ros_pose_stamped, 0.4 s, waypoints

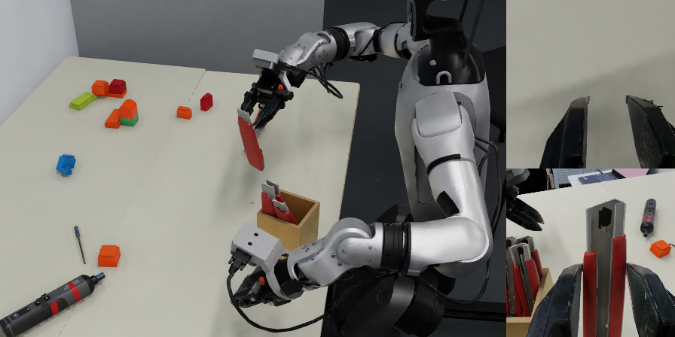R 306 44 202, 27 93 -23, 96 -29 -1, 26. L 259 322 75, 71 -18 -69, -24 -97 1, 24. Camera 87 1010 819, 17 -79 -59, -98 -21 0
right_pose: {position: {x: 0.3063, y: 0.0439, z: 0.2023}, orientation: {x: -0.631, y: -0.465, z: -0.494, w: 0.375}}
right_gripper: {position: 0.0258}
left_pose: {position: {x: 0.2585, y: 0.3216, z: 0.0751}, orientation: {x: 0.911, y: -0.109, z: 0.393, w: 0.052}}
left_gripper: {position: 0.0235}

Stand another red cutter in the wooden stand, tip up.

right_pose: {position: {x: 0.3036, y: 0.0462, z: 0.2092}, orientation: {x: -0.623, y: -0.463, z: -0.500, w: 0.384}}
right_gripper: {position: 0.0089}
left_pose: {position: {x: 0.2586, y: 0.3215, z: 0.0751}, orientation: {x: 0.911, y: -0.109, z: 0.394, w: 0.052}}
left_gripper: {position: 0.0241}
